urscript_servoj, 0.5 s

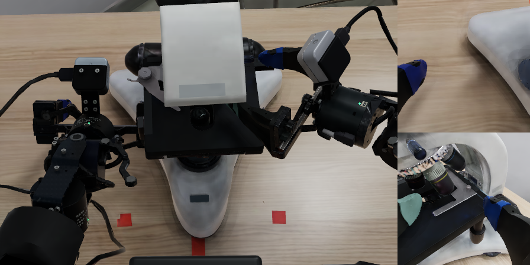R joints 39 46 -67 71 47 27 28, 373 -56 217, 53 83 -17, 84 -54 -3, 70. L joints -30 -6 19 42 -16 9 10, 440 138 63, 80 -3 -60, -4 -100 -1, 99. Camera -70 9 818, 52 -1 -85, -2 -100 0
servoj([0.6801, 0.8041, -1.1678, 1.2328, 0.8159, 0.4681, 0.4918]) # right
rq_move(78) # right
servoj([-0.5205, -0.0983, 0.3263, 0.7333, -0.2832, 0.1560, 0.1673]) # left
rq_move(2) # left

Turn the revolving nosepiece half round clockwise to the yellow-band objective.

servoj([0.8230, 0.7185, -1.1754, 0.9626, 0.7747, 0.6524, 0.5334]) # right
rq_move(77) # right
servoj([-0.5037, -0.0980, 0.3348, 0.7340, -0.2834, 0.1462, 0.1953]) # left
rq_move(0) # left
